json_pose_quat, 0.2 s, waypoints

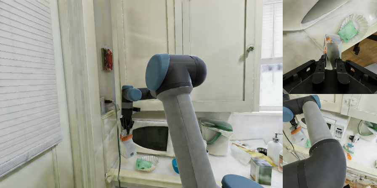R 652 62 228, -3 9 -100, -98 -19 1, 18. Camera -157 427 554, 85 -52 -9, -52 -85 -3
{"arm": {"position": [0.652, 0.062, 0.228], "rotation": [0.026, -0.770, 0.637, 0.039], "gripper": 0.018}}

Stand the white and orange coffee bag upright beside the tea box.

{"arm": {"position": [0.654, 0.062, 0.242], "rotation": [0.029, -0.770, 0.637, 0.033], "gripper": 0.000}}
